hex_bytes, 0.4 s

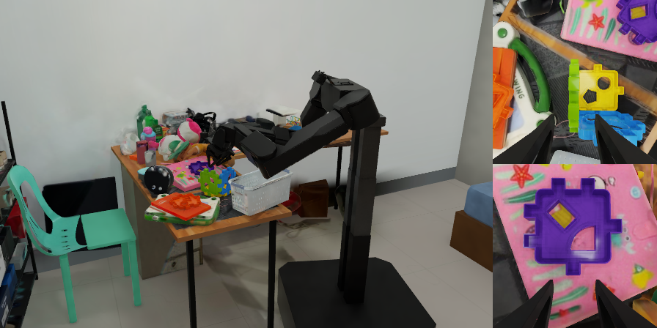R -145 732 2044, -56 83 -3, -37 -22 90, 44. L -140 654 1797, -35 91 22, 54 0 84, 42. Camera 809, 0 34 94, 100 0 0

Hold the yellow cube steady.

7ED7EF8AE81582480E9147C37EE8CA801802800958
